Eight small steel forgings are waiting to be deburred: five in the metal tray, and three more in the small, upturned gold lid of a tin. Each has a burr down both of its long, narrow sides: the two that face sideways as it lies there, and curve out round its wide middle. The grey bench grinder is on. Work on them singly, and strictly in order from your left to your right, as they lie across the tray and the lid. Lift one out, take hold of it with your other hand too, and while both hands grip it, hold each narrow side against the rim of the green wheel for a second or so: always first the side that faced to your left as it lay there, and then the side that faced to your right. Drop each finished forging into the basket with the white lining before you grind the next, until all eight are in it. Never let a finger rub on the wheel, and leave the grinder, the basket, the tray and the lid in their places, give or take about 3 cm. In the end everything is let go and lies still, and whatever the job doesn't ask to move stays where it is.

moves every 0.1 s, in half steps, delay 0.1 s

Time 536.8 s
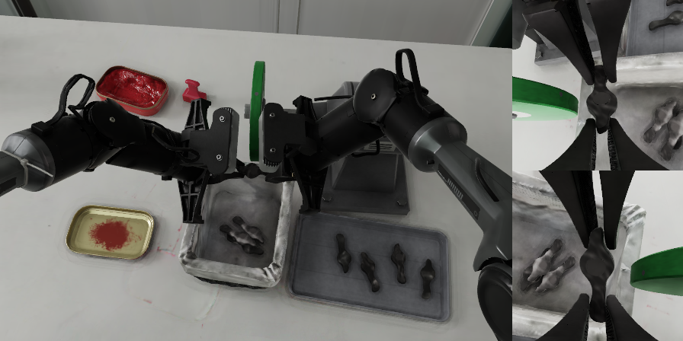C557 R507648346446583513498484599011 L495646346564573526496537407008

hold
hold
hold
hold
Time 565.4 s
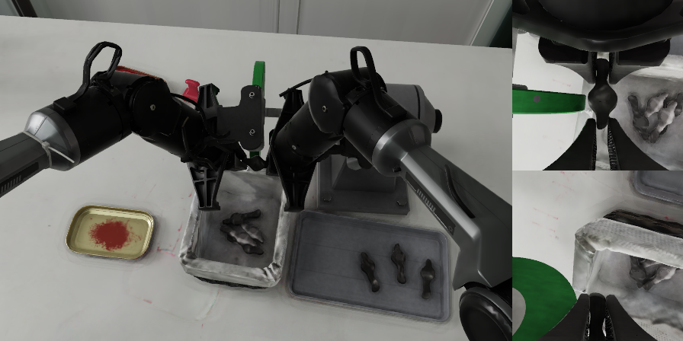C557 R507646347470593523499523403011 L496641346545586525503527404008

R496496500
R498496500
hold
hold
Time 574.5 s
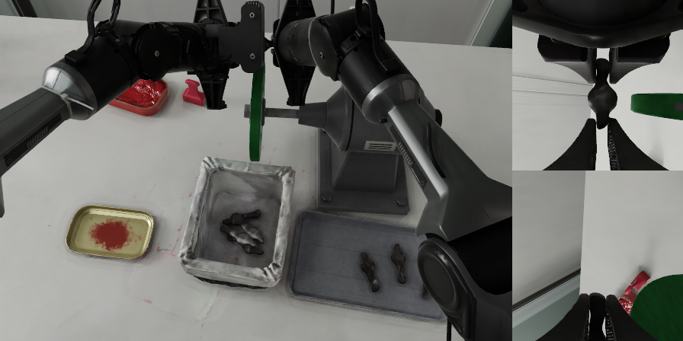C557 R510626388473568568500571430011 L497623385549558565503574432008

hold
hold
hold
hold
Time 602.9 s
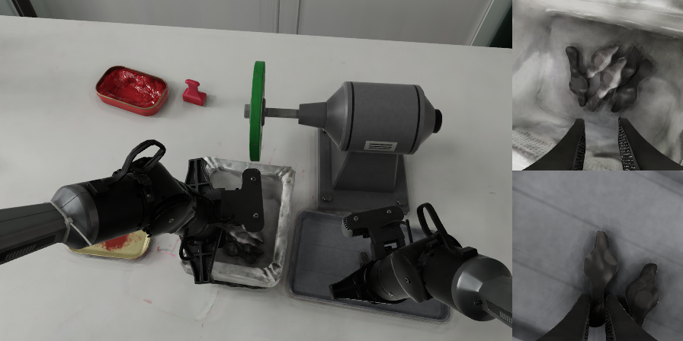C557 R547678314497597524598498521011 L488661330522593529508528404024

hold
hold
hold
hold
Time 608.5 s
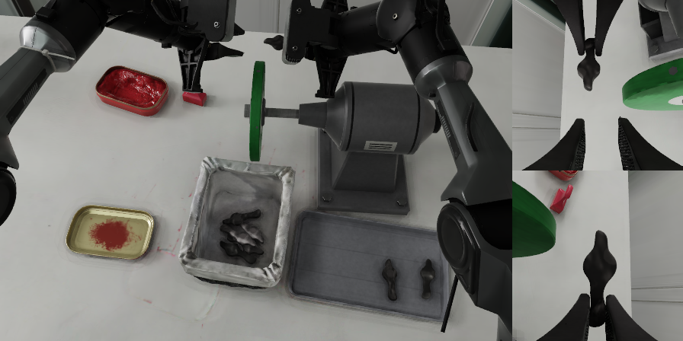C557 R517631392451569554508442581011 L495624387565565539492557418024

R467466491507494505491 L497506510500500496500
R469466491506494503491 L497506510502502496500
R467468489506494503491 L497506512
R467468489506494503491 L495506515
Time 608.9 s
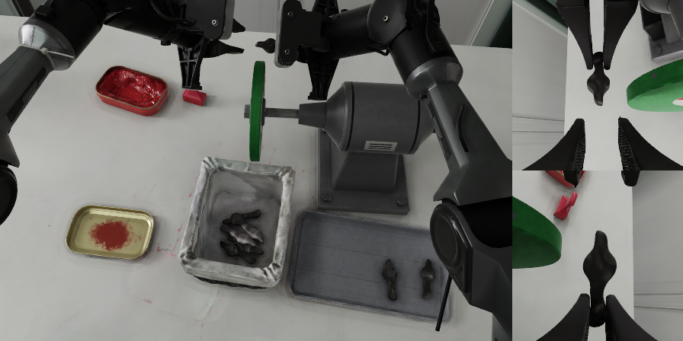C557 R514632392450569552506442582011 L495623388566564539491558419024

R469466491506496503491 L495508515
R475464493506496503491 L495508511
R479462494506498503491 L495510507
R483462494506498503491 L494512505
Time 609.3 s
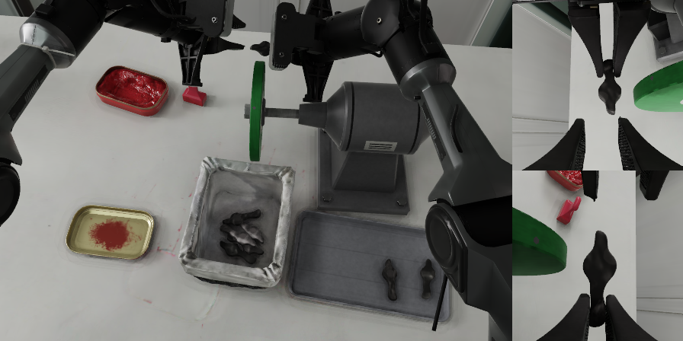C557 R512632392449569551505443582011 L495622389567563539491559420024

R483462494507498505491 L494512505
R483462494506498503491 L494512505
R487464493506500503491 L496510504
R489468495506500503491 L498508502
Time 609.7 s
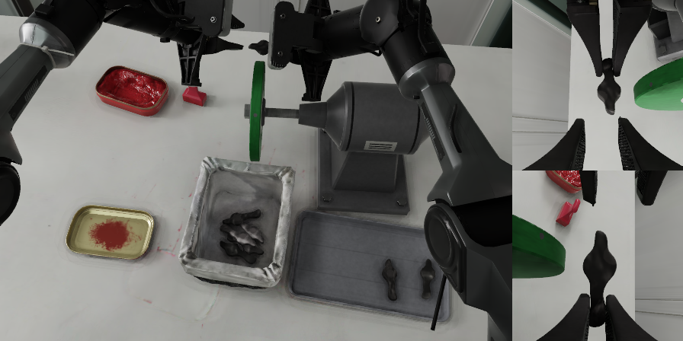C557 R511631392448568552505442581011 L495623389567563539492559419024

R494478497 L500504500
R500492500
hold
R500504502
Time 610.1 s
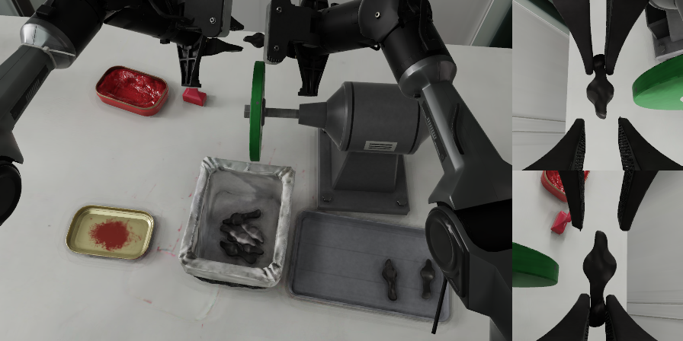C557 R510627391447566553505440580011 L494624389567563539492558419024

R500504500
hold
hold
hold
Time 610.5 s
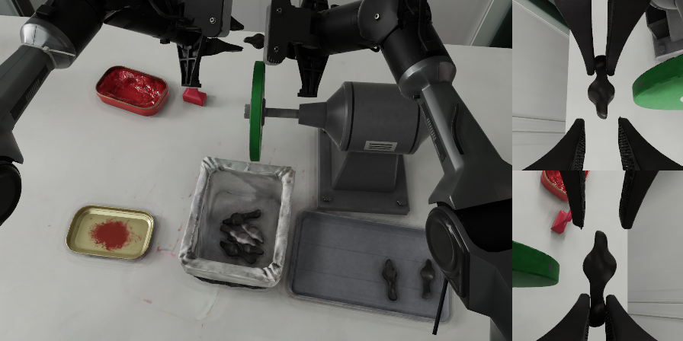C557 R510628391448566553506440580011 L494624389567563539492558419024

hold
hold
hold
hold
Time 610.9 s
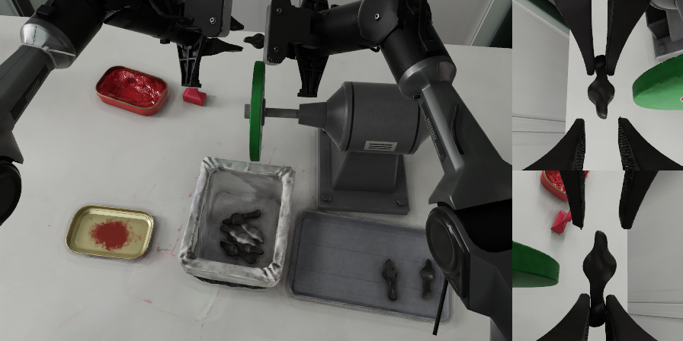C557 R510628391447566553506440580011 L494624389567563539492558419024

hold
hold
hold
hold
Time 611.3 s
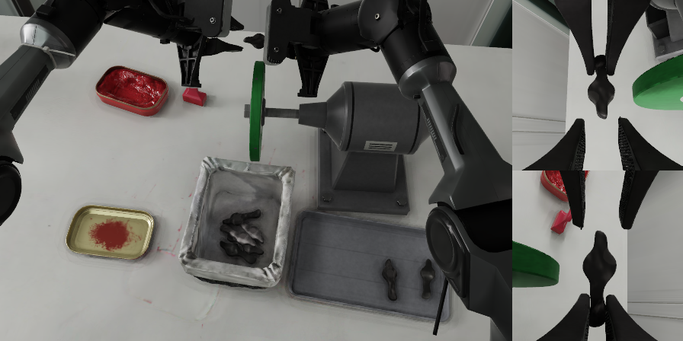C557 R510628391447566553505440580011 L494624389567563539492558419024

hold
hold
hold
hold
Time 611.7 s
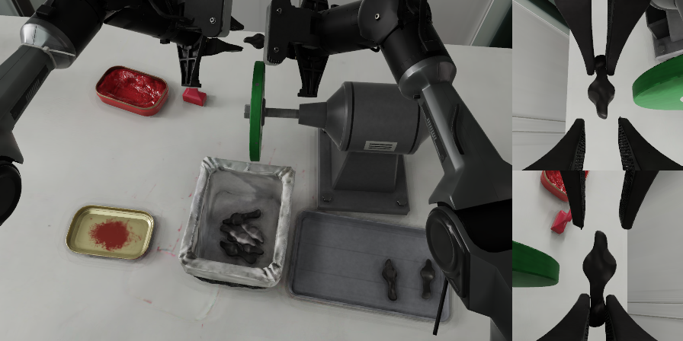C557 R510628391447566553505440580011 L494624389567563539492558419024

hold
hold
hold
hold
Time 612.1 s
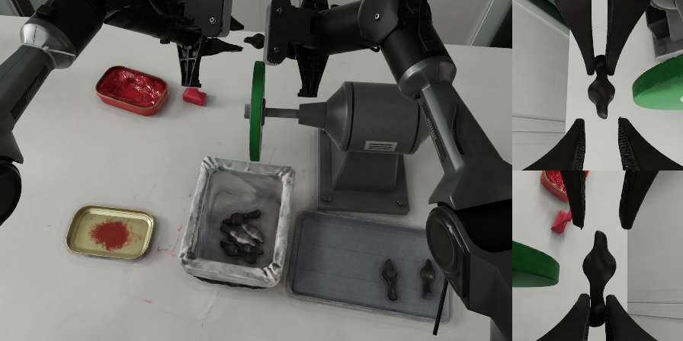C557 R510628391447566553505440580011 L494624389567563539492558419024

hold
hold
hold
hold
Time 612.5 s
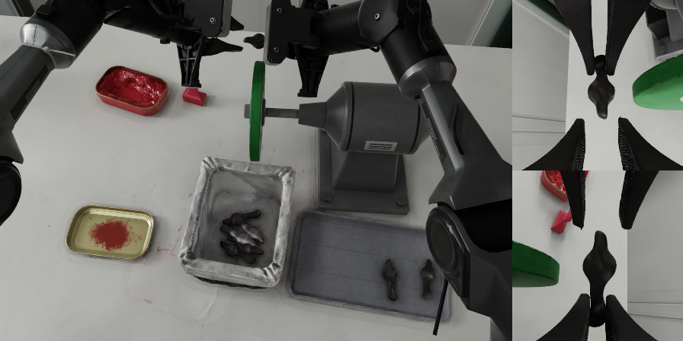C557 R510628391447566553505440580011 L494624389567563539492558419024

hold
hold
hold
hold
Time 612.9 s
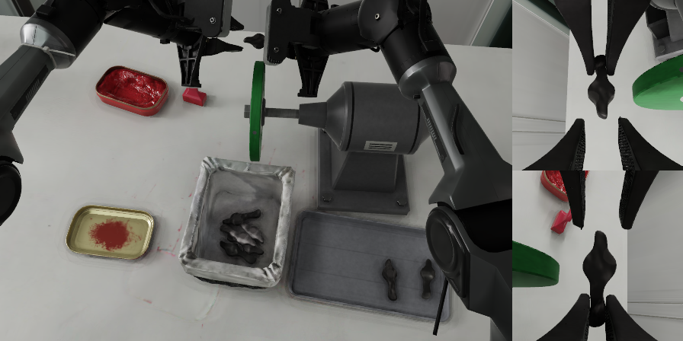C557 R510628391447566553505440580011 L494624389567563539492558419024

hold
hold
hold
hold
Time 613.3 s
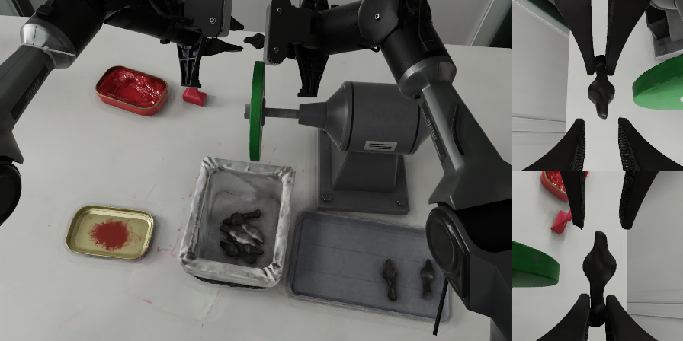C557 R510628391447566553505440580011 L494624389567563539492558419024

hold
hold
L507506505502502500500
L513512509504504502500
L513510509
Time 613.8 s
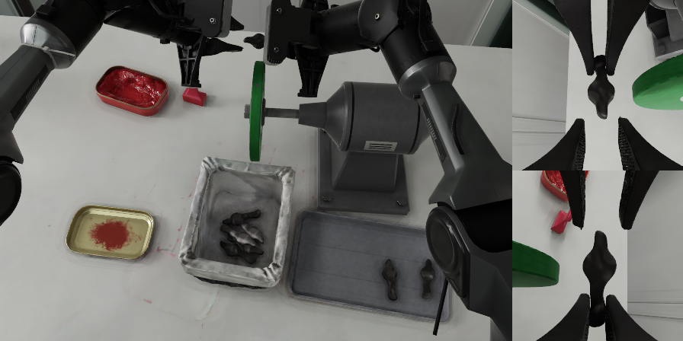C557 R510628391447566553505440580011 L495624390567563539492558419024

L515510511
L515510511
L515506509504502502500
L513504505
